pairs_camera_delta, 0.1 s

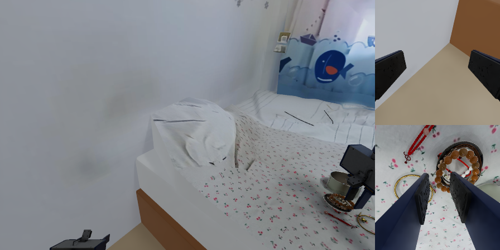R 547 250 585, 1 89 45, -6 -45 89, 25. L -385 480 755, -1 29 96, 100 0 1, 86. Base. Camera 561, 0 -90 -44

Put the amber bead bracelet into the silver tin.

R: position x=+0 y=+5 z=+2 grip=-1 | L: position x=+0 y=+0 z=+0 | base forward=+0 left=+0 turn_left=+0.0
